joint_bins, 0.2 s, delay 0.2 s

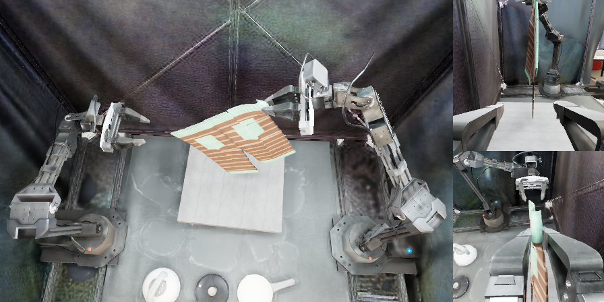R joints -48 -4 -35 43 70 -33, 213 -79 570, 8 95 -31, 100 -8 -1, 10. L joints 93 -15 33 -87 96 107, 254 261 355, -7 -100 0, -100 7 2, 60. Camera -211 2 1234, 42 1 -91, 3 -100 0

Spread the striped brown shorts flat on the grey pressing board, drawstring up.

128 128 128 128 128 128 0 113 122 128 126 112 122 252
